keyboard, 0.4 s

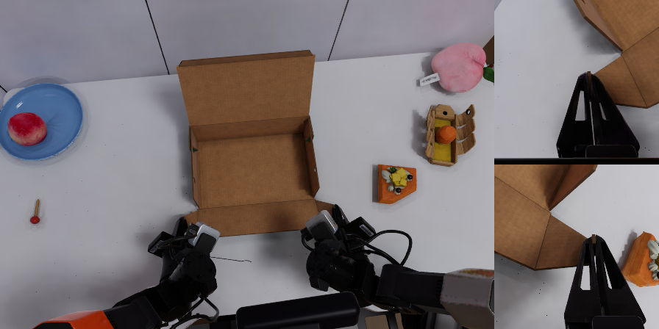R 180 797 192, -5 51 86, 74 -56 37, 2. L -131 801 168, -7 52 85, 77 57 -28, 3. Camera 870, 0 94 34, 100 0 0

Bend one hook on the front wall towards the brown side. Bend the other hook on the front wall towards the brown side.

R> a10 r1 w1 i1 q11 l18 x2 L> d8 r1 w1 k1 e11 j17 x3
